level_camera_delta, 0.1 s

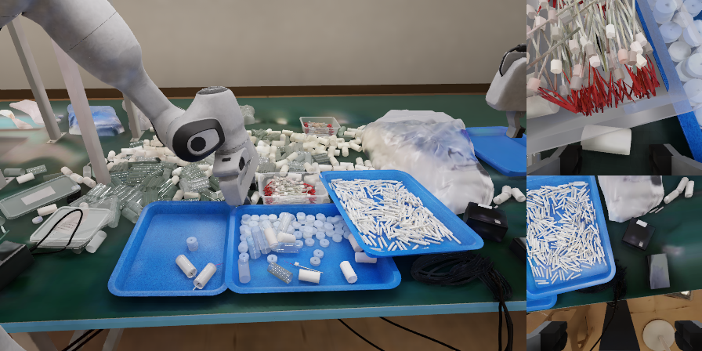R 445 196 457, 0 100 -3, 100 0 -8, 78. L -35 466 680, 26 96 2, -19 7 -98, 49. Camera 498, 0 52 86, 100 0 0

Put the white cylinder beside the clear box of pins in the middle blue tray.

L508512506501500499501
